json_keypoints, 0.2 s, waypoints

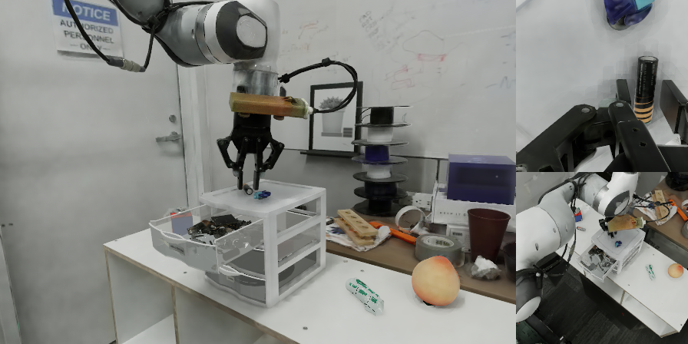R 701 23 191, -9 6 -99, -80 59 11, 30. Camera 230 -414 339, 74 64 -19, 65 -76 -4
{"arm": {"points": [711.2, 14.8, 310.2, 720.7, 8.1, 188.3, 680.8, 37.2, 193.6]}}

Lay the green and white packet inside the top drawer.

{"arm": {"points": [709.6, 14.9, 311.7, 721.1, 6.4, 189.6, 678.7, 38.7, 195.1]}}
